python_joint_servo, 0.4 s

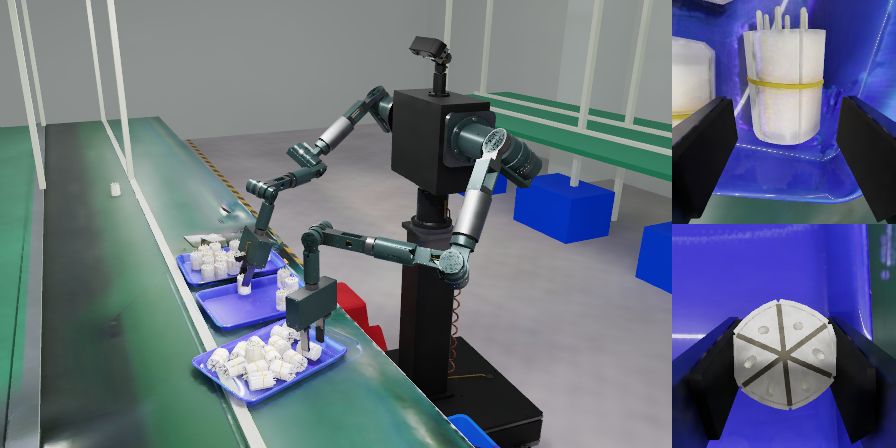R joints -38 97 43 -50 20 76 36, 616 -61 64, 36 3 -93, 8 -100 0, 36. L joints -125 -67 142 -86 -41 93 14, 525 348 53, 0 0 -100, -85 -53 0, 50. Camera 950 1675 884, -32 -88 -34, -94 35 0
right.servo_j([-0.666, 1.695, 0.742, -0.865, 0.343, 1.320, 0.632])
right.gripper.move(0.036)
left.servo_j([-2.179, -1.165, 2.475, -1.502, -0.712, 1.619, 0.241])
left.gripper.move(0.050)

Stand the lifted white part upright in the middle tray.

right.servo_j([-0.672, 1.702, 0.743, -0.834, 0.338, 1.296, 0.627])
right.gripper.move(0.030)
left.servo_j([-2.160, -1.178, 2.482, -1.456, -0.692, 1.576, 0.255])
left.gripper.move(0.049)
